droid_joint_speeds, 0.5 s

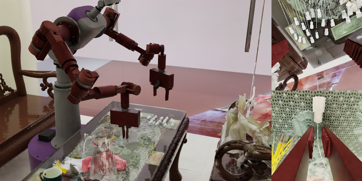R joints 8 62 6 -96 55 81 -24, 361 -201 12, 0 0 -100, 100 5 0, 12. L joints -19 89 -19 -78 -60 101 48, 482 87 166, -1 1 -100, -88 48 1, 92. Camera 959 -1676 866, -32 88 -34, 94 34 0

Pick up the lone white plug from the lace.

[0.00, 0.00, 0.01, -0.01, 0.00, 0.02, 0.01, 0.98, 0.04, -0.04, 0.00, -0.11, 0.06, -0.05, -0.04, 0.44]
